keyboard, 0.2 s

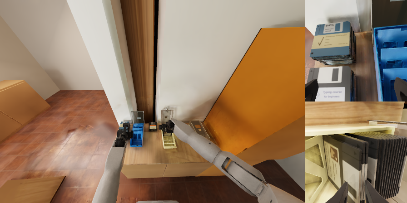R 161 778 499, -3 93 37, -4 -37 93, 20. L -244 738 445, -9 61 79, 99 14 0, 89. Base. Camera 883, 0 64 77, 100 0 0

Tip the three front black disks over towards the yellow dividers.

R> r2 s4 x1 L> x1
